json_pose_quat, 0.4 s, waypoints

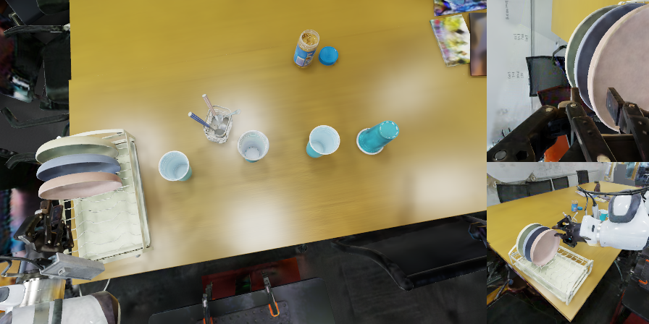R 557 352 275, 95 3 -30, -30 -5 -95, 32. Camera 433 -97 864, 22 -3 -98, -22 -98 -2
{"arm": {"position": [0.557, 0.352, 0.275], "rotation": [0.416, -0.590, 0.551, -0.418], "gripper": 0.032}}

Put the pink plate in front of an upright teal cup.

{"arm": {"position": [0.617, 0.355, 0.248], "rotation": [0.461, -0.555, 0.532, -0.443]}}
